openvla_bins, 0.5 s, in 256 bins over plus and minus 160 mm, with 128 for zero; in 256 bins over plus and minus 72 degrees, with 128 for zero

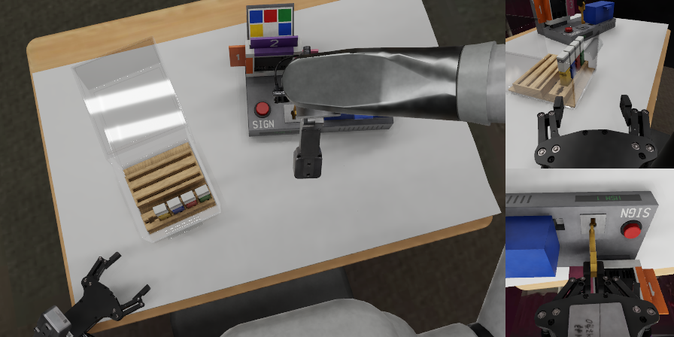R 79 -125 1002, -2 -6 100, -100 6 -1, 7. L -210 180 969, 71 -65 26, 70 69 -17, 68. Camera 1058, 0 -25 -97

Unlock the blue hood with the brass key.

126 129 133 128 128 128 0 128 128 128 128 128 128 255
